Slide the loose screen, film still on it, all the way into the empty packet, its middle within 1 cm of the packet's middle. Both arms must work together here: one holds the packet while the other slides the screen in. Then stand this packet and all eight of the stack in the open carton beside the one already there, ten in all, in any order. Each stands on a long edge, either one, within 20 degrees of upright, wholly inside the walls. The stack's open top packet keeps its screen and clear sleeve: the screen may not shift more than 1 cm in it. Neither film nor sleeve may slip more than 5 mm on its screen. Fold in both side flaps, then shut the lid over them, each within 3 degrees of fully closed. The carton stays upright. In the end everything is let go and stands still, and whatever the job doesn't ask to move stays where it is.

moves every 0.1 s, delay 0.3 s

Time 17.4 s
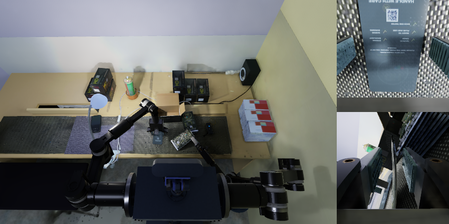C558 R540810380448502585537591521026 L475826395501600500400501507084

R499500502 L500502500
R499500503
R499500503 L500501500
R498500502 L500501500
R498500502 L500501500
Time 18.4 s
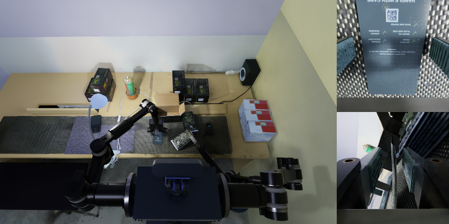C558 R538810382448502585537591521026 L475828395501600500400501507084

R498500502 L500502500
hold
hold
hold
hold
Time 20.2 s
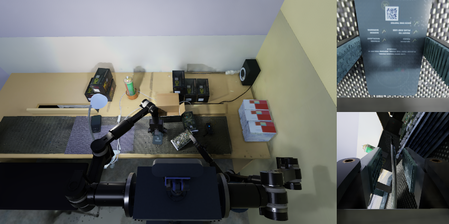C558 R538810383448502585537591521026 L475828395500600500400500507073

hold
hold
R500500500500501500482
R500500500500501500482
R500500500500500500489
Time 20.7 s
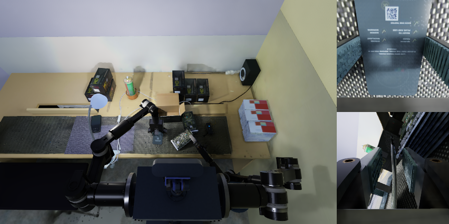C558 R538810383448502585537591521026 L475828395500600500400500507073

R500500500500500500505
hold
hold
hold
hold
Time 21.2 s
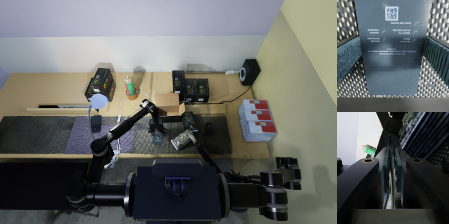C558 R538810384448502586537590521006 L475828395500600500400500507073

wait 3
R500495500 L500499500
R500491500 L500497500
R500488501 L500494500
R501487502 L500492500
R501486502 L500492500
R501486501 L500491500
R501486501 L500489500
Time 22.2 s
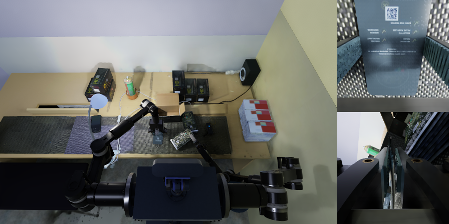C558 R537806384448501586537591521006 L475827395500600500400500507073

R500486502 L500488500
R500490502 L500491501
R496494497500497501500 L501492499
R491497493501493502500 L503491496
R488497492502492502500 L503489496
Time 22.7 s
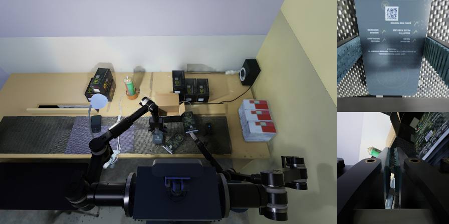C558 R537799384448501586537591521004 L476822395500600500400500507073

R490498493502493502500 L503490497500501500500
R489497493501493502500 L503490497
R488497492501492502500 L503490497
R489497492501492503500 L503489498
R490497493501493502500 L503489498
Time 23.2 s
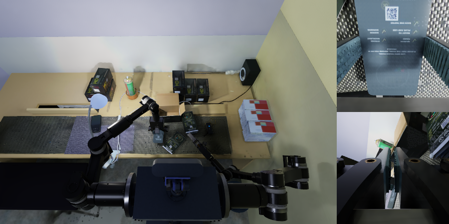C558 R532797381439498579530592526004 L477817393500600500400500507073

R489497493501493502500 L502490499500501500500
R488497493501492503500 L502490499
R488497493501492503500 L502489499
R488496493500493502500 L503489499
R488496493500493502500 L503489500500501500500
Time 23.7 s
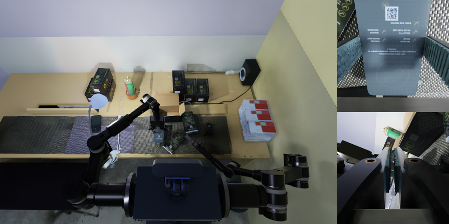C558 R526796377428494569521593531004 L478811392500600500400500508073

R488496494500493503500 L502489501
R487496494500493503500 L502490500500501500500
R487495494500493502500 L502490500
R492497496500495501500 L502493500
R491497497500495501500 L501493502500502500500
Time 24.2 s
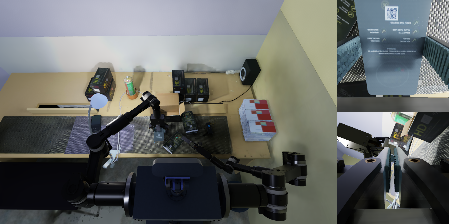C558 R520795374420491560513594532004 L479806392500600500400500509073

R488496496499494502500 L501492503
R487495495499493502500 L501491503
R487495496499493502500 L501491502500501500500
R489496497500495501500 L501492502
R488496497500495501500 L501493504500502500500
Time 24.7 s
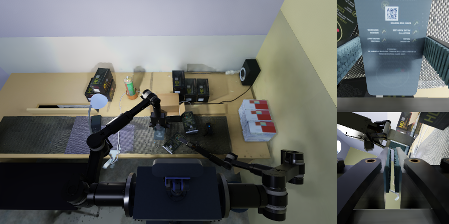C558 R514792371414488549505595531004 L480802393500600500401500511073

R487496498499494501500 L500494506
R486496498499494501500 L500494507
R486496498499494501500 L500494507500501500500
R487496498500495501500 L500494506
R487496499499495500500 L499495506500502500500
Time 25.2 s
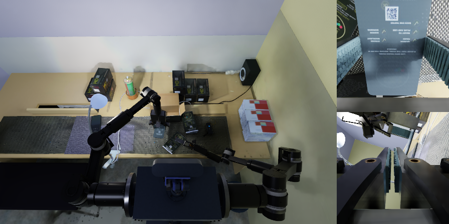C558 R507790370409487540499595530004 L480798396500600500401500513073

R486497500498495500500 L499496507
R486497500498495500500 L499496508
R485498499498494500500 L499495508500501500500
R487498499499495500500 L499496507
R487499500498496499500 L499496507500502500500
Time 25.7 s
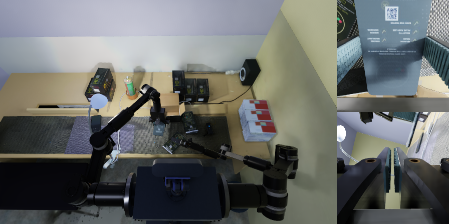C558 R500789369406487532495596526004 L480796399500600500401500516073

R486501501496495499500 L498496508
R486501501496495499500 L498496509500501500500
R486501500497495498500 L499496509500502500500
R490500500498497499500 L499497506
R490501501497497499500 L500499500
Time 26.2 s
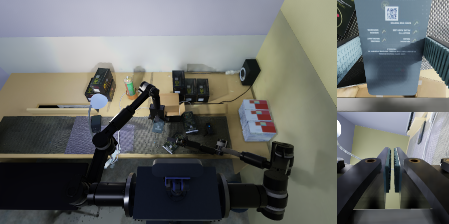C558 R494789369404489525494598520004 L479794403500600500402500518073

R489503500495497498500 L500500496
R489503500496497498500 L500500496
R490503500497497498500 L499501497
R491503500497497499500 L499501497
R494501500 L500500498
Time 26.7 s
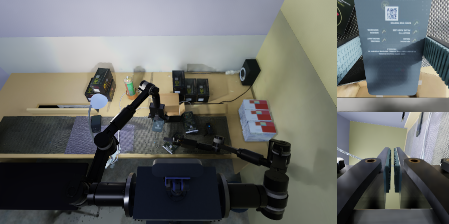C558 R488790369402493519496599513004 L479793404500600500402500520073

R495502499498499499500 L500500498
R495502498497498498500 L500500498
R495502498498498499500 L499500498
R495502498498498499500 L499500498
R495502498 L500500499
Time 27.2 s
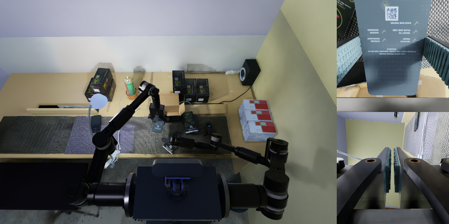C558 R484792369401497515498600507004 L478793403500600500402500520073

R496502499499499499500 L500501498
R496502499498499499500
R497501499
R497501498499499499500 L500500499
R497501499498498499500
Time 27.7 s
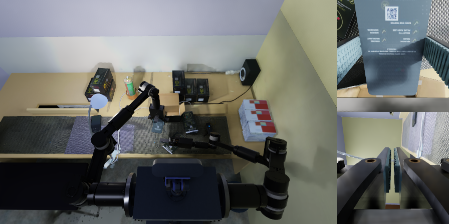C558 R482792368401499513499600503004 L478793402500600500402500520073

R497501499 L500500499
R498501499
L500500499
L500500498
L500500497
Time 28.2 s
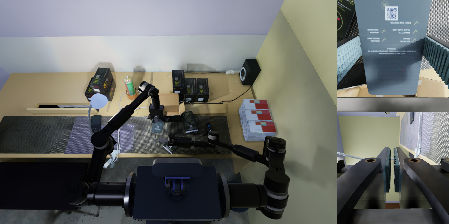C558 R480793368401500511501600501004 L478793402500600500402500520073

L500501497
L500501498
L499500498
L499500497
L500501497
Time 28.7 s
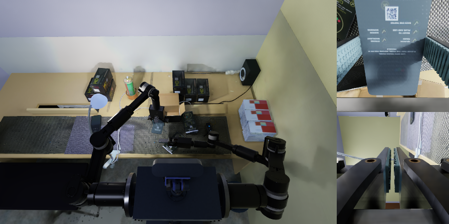C558 R480793368401500511501600501004 L478794400500600500402500520073

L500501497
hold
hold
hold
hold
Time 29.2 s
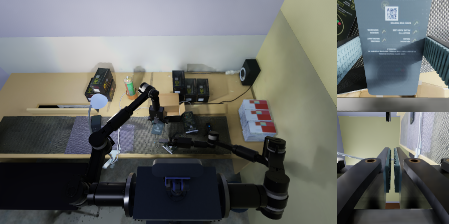C558 R480793368401500511501600501004 L478794399500600500402500520073

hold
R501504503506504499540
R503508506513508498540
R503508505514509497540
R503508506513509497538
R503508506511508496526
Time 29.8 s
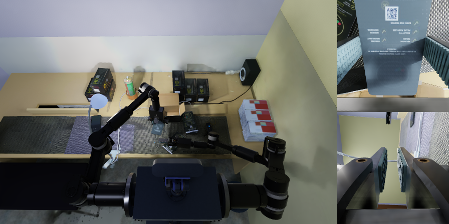C558 R480794369401500514502600509023 L478794399500600500402500520073

R504508507511508495515
R504508507511508495500
R503508506510508495500
R503508506510508494500
R503508506509507493500
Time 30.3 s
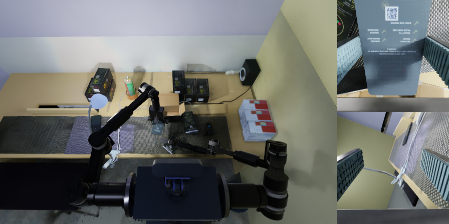C558 R482797372405502530513593533070 L478794399500600500402500520073

R503507506508506493500
R503507506509506493500
R504508506508506493500
R504508506507505493500
R503507507507505492500
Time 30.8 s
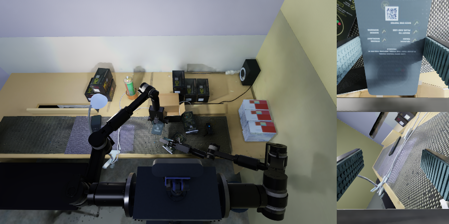C558 R483801376410507543529582549070 L478794399500600500402500520073

R503507507507505492500
R503507507506504492500
R504507508506504492500
R504506508506504492500
R503507507505503492500
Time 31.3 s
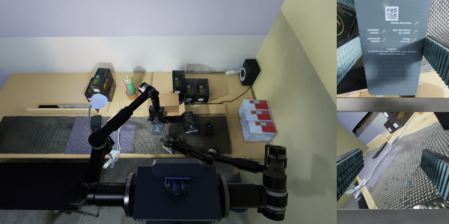C558 R486805380417514553548566558070 L478794399500600500402500520073

R504507507505503492500
R504507508505503492500
R503507508505502492500
R503507508505502491500
R504507508505502491500
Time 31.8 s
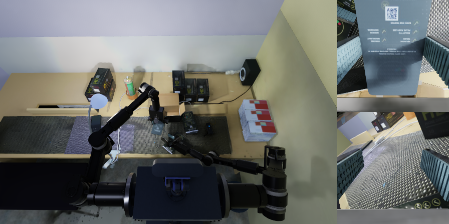C558 R489809385423520561562549561070 L478794399500600500402500520073

R504507508505502492500
R502504505503501495500
R502503504502501496500
R503504506504501493500
R502504505503501494500
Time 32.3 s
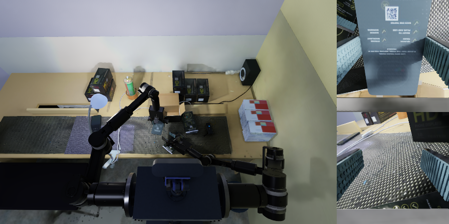C558 R490812388428526564569534564070 L478794399500600500402500520073

R502504505502501495500
R502504505502501495500
R502504505502501495500
R502503504502501496500
R502503503502501496500
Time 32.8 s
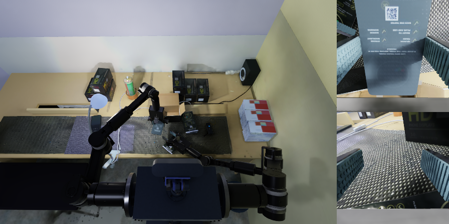C558 R491815391432530567573521565070 L478794399500600500402500520073

R502503503502500496500
R501502503501500497500
R501502503501500496500
R501502503501500497500
R501502503501501498500
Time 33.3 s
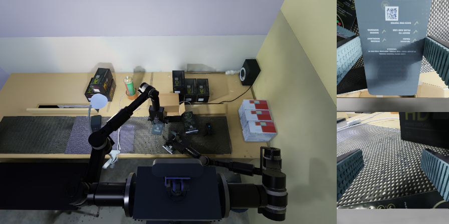C558 R492816392435533568575513565070 L478794399500600500402500520073

R501501502
R501501501501500498500
R501502501501500497500
R501502502501500498500
R501501502501500498500
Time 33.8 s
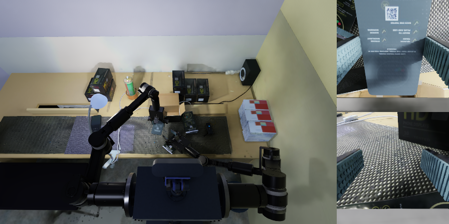C558 R493817393437535569575508565070 L478794399500600500402500520073

R501501502
R501501502501500498500
R500501502501500497500
R501502502500500498500
R501501501501500498500
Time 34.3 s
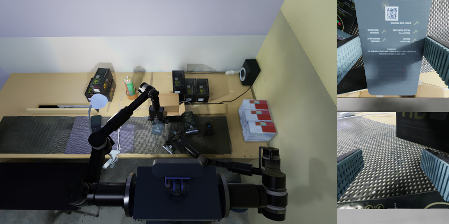C558 R493818394438536570576503565070 L478794399500600500402500520073

R501501502
R501501502500500498500
hold
hold
hold
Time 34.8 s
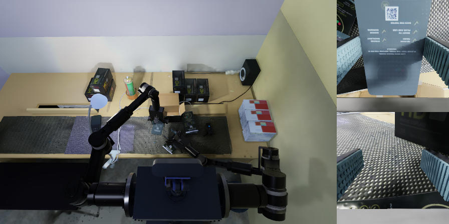C558 R494818395440537570576499565070 L478794399500600500402500520073

hold
R500506499500499500500
R500511498500497500500
R500512498501497500500
R501510499501498500500
R502507499500498499500
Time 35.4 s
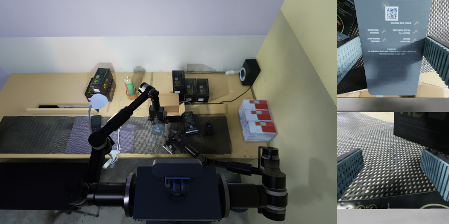C558 R494819395439537570575499566070 L478794399500600500402500520073

R501505499500497499500
R503503497
R505502496500498500500
R505501492
R504500488
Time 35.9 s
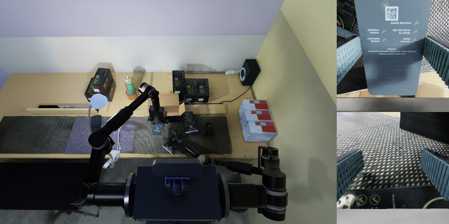C558 R493823394436537567572499569070 L478794399500600500402500520073

R503500489
R504501489
R505500488
R504501491500501500500
R505501492
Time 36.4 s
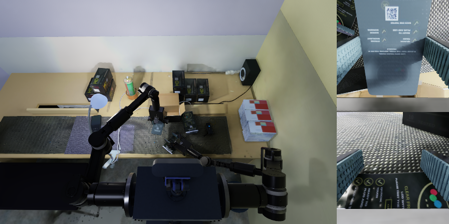C558 R495824389435538566571500571070 L478794399500600500402500520073

R508501489500502500500
R507501492
R508501494500502500500
R511500493
R509501493500502500500
